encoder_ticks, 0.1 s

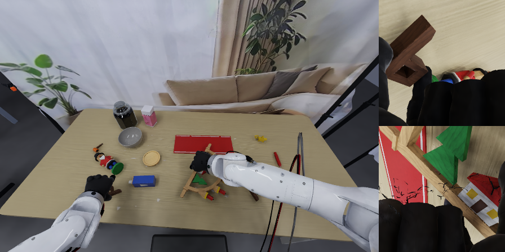R joints -49 -45 11 -101 -85 -13 18, 430 -81 57, 12 -14 -98, -62 -78 4, 57, tips -6 -110 211, 9 -178 203, -4 -128 129, 4 -129 100, 23 -132 101. L joints 127 -35 -78 -123 80 38 -29, 301 344 62, 2 0 -100, 92 40 2, 36, tips -19 135 198, -6 176 189, -21 138 96, -6 135 87, 10 128 81. Camera 90 -17 708, 67 1 -74, 1 -100 -1
1495,1535,2174,902,1079,1901,2253,57,-6,-110,211,9,-178,203,-4,-128,129,4,-129,100,23,-132,101,3490,1652,1162,646,2953,2476,1717,36,-19,135,198,-6,176,189,-21,138,96,-6,135,87,10,128,81

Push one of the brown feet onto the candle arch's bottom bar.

1525,1555,2154,929,1035,1835,2136,12,-7,-110,211,9,-178,203,-4,-128,129,4,-129,100,23,-132,101,3490,1652,1162,646,2953,2476,1717,0,-20,135,198,-6,176,190,-21,138,96,-6,135,87,10,128,81
